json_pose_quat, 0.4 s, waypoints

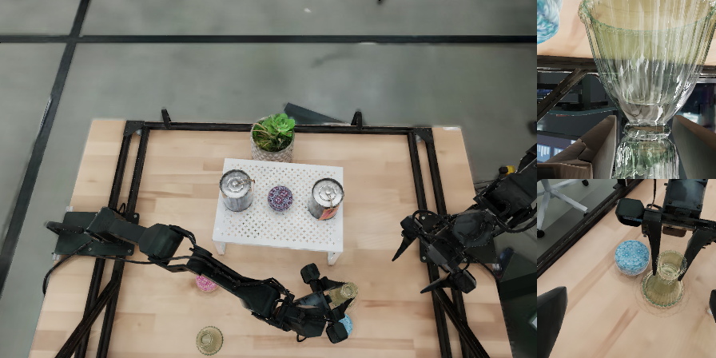R -137 -286 237, -46 58 -68, 79 61 -1, 79. L -157 -176 83, 38 -86 -35, 92 40 1, 31. Camera -305 20 1041, 43 1 -90, 2 -100 0
{"right": {"position": [-0.137, -0.286, 0.237], "rotation": [0.364, -0.407, -0.820, -0.172], "gripper": 0.079}, "left": {"position": [-0.157, -0.176, 0.083], "rotation": [0.479, 0.453, 0.686, -0.307], "gripper": 0.031}}

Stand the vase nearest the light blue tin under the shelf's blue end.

{"right": {"gripper": 0.080}, "left": {"position": [-0.087, -0.086, 0.083], "rotation": [0.547, 0.261, 0.764, -0.220], "gripper": 0.000}}
